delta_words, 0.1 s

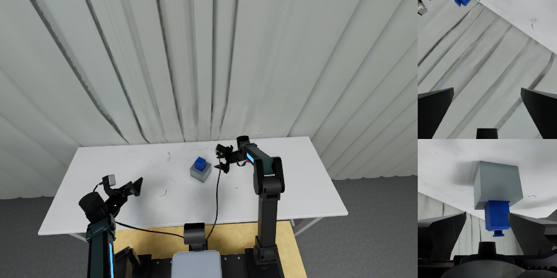R 47 872 556, -74 66 17, -27 -6 -96, 62. L -309 726 365, 37 26 89, -75 65 12, 83. Camera 1002, 0 77 64, 100 0 0

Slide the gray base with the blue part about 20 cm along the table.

R left 1 down 32 near 2 tipaway 2 ccw 6 tipleft 5 close 1 L right 0 tipaway 0 open 1
